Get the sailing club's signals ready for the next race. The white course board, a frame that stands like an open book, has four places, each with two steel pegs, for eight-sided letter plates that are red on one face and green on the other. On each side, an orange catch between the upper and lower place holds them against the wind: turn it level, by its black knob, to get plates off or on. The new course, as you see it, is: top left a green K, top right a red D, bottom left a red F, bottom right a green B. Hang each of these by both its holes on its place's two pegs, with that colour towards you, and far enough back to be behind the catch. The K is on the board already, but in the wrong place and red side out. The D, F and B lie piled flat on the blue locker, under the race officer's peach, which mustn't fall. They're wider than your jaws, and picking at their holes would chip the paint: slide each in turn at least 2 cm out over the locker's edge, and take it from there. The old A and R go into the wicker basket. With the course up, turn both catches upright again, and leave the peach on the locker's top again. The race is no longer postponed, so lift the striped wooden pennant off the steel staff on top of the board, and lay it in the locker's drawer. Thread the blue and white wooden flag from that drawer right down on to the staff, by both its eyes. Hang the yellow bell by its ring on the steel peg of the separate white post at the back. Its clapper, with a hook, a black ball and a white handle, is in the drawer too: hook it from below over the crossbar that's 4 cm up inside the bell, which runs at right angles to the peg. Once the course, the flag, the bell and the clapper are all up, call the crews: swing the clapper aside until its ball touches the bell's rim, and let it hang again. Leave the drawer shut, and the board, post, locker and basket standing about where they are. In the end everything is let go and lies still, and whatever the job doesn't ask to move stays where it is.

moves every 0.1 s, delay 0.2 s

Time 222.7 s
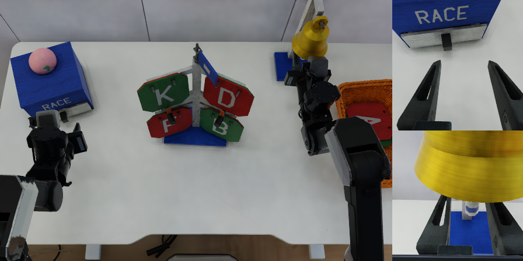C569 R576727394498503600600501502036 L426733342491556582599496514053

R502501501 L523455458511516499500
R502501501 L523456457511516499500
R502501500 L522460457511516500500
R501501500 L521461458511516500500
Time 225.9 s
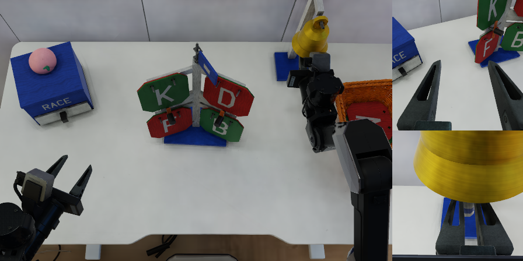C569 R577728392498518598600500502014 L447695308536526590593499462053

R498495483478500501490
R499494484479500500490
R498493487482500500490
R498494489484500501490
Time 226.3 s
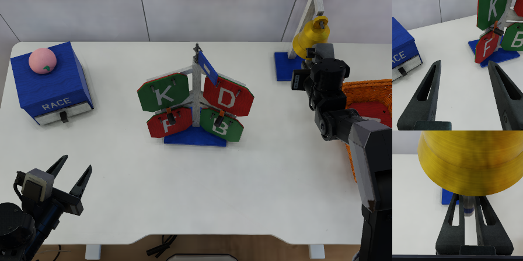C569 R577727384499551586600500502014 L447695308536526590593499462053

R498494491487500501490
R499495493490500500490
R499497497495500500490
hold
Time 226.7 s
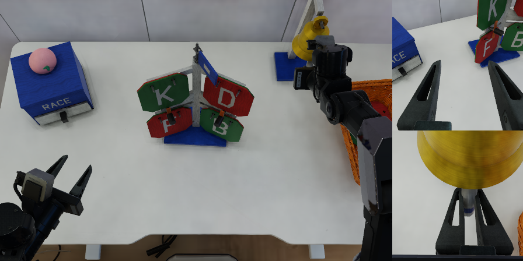C569 R577725380499567574600500502014 L447695308536526590593499462053

hold
hold
hold
R499502504505500500490
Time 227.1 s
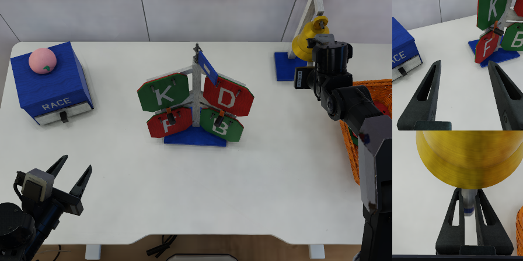C569 R577725379499570571600500502014 L447695308536526590593499462053

R499504508511500500490
R500507510516500500490
R501507510518500499490
R501507511519500499490
R500506512520500499490
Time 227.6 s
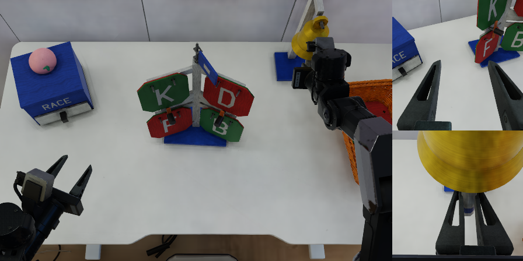C569 R577726383498558582600501502014 L447695308536526590593499462053

R500508513521501499490
R500508514521501499490
R500506515520500499490
R500504514520500500490
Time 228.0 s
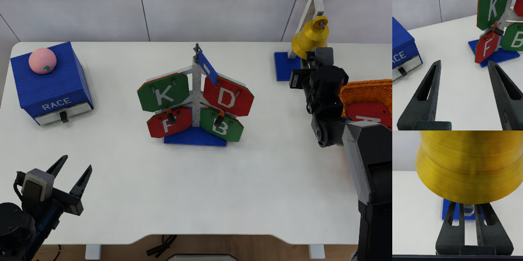C569 R577726388498534594600501502014 L447695308536526590593499462053

R500502511516500500490
R500502508512500499490
R500500505506500499490
R501501502
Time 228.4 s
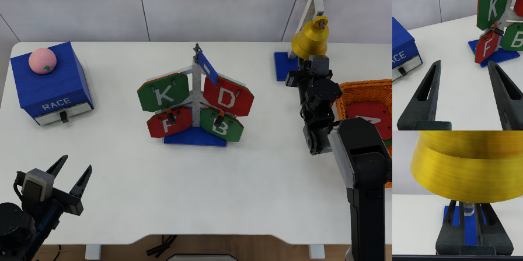C569 R576728393498507600600500502014 L447695308536526590593499462053

hold
hold
R501500500500501500523
R501500500500501500523
R501500500500500500519
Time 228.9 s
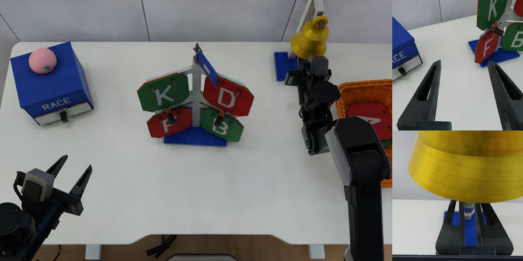C569 R576727394498503600600500502014 L447695308536526590593499462053

hold
hold
hold
hold
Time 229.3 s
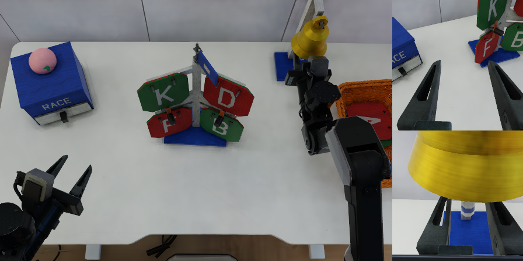C569 R576728394498504600600500502036 L447695308536526590593499462053

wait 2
R500499488
R499499476
R499497465
R499490461500499500500
R498478454498495499500
R499469448495492499500
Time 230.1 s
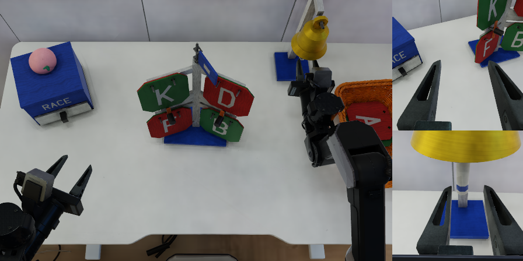C569 R578728385499504600600500501036 L447695308536526590593499462053

R501459442496491499500
R503457439496492499500
R503463437495492499500
R502464436496492499500
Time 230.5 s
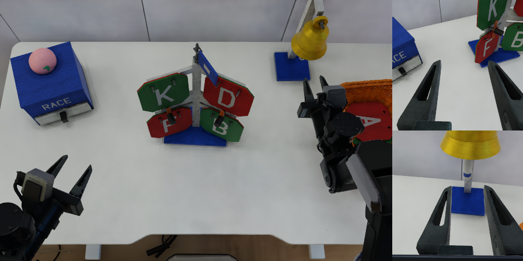C569 R578717365488511599599499512036 L447695308536526590593499462053

R503467434496492499500
R503470432496492499500
R503473432496492500500
R502475432496492500500
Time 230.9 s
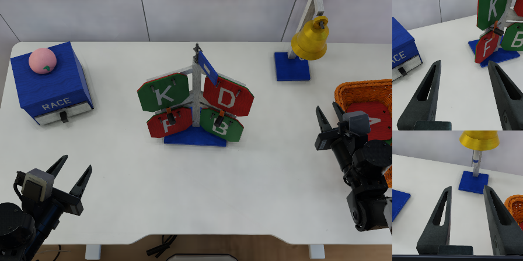C569 R579706341476519595597498524036 L447695308536526590593499462053

R501479441498494500500
R500480449499495500500
R499486463499496500500
R500488474
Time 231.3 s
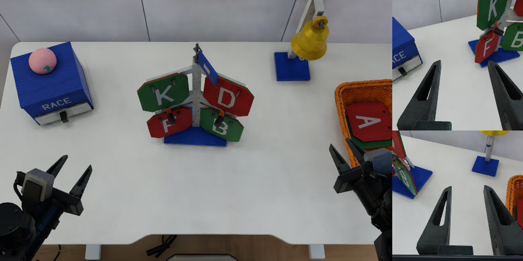C569 R580699317467525591594500535036 L447695308536526590593499462053

R500491487
R499495495
R499498499
hold
